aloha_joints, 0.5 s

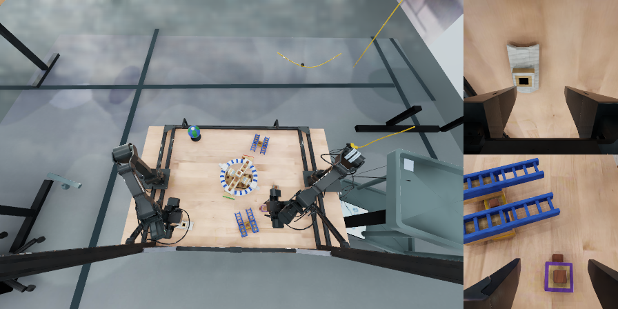R joints 41 87 44 -16 24 33, -166 -156 82, 1 62 -79, 100 0 2, 54. L joints -65 84 47 -43 -18 -58, -220 304 70, -3 -35 -94, 99 -11 1, 55. Camera -290 22 1046, 41 1 -91, 2 -100 0
[-1.133, 1.466, 0.814, -0.742, -0.312, -1.015, 0.69, 0.715, 1.523, 0.761, -0.287, 0.426, 0.584, 0.68]

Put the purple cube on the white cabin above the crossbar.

[-1.133, 1.466, 0.814, -0.742, -0.312, -1.015, 0.69, 0.733, 1.515, 0.657, -0.186, 0.448, 0.615, 0.69]
